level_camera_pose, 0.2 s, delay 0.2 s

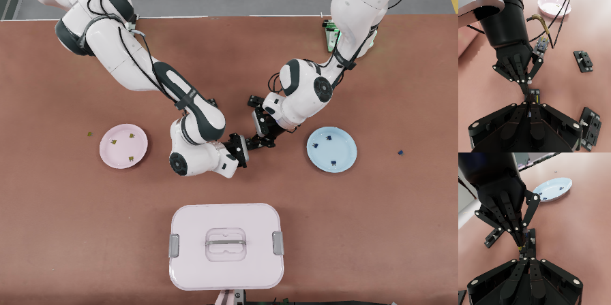R 49 1003 391, 61 68 42, 24 35 -91, 0. L 75 977 412, -47 88 -4, -25 -9 96, 3. Camera 1034, -2 94 35, 100 2 0
R512751348561568542524535409000 L519744353453588496475491596003

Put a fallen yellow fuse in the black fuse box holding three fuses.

R512754348561568542524535409000 L518746353453588496475491596000
